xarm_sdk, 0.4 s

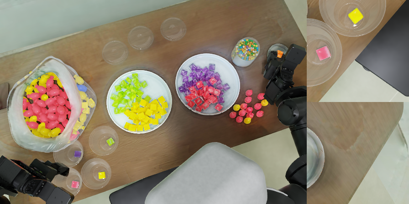R 377 -556 23, 52 -59 -62, -75 -67 1, 19. L 263 308 139, -14 -10 -98, -57 82 0, 44. Camera 165 47 1105, 21 -9 -97, -41 -91 0
right.set_servo_cartesian([376.9, -555.9, 22.6, 179.1, -51.7, -47.4])
right.set_gripper_position(179)
left.set_servo_cartesian([263.1, 307.7, 139.3, 179.8, -10.0, -145.1])
left.set_gripper_position(400)

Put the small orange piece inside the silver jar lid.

right.set_servo_cartesian([377.5, -556.0, 23.1, 179.1, -51.7, -47.4])
right.set_gripper_position(317)
left.set_servo_cartesian([263.0, 307.9, 139.1, 179.8, -10.0, -145.1])
left.set_gripper_position(413)
